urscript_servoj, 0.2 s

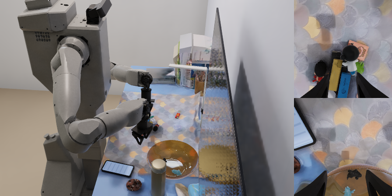R joints -51 -70 83 128 30 -1 75, 355 -237 138, 1 0 -100, 51 86 0, 55. L joints 6 28 -38 -123 -49 51 90, 348 -3 125, 0 -39 -92, -100 0 0, 38. Camera 497 -1544 1304, -7 82 -56, 100 9 0
servoj([-0.8938, -1.2187, 1.4401, 2.2265, 0.5158, -0.0187, 1.3123]) # right
rq_move(100) # right
servoj([0.0976, 0.4890, -0.6622, -2.1440, -0.8591, 0.8882, 1.5711]) # left
rq_move(148) # left

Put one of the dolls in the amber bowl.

rq_move(97) # right
servoj([0.0044, 0.5088, -0.6419, -2.1882, -0.9856, 0.9490, 1.5879]) # left
rq_move(144) # left
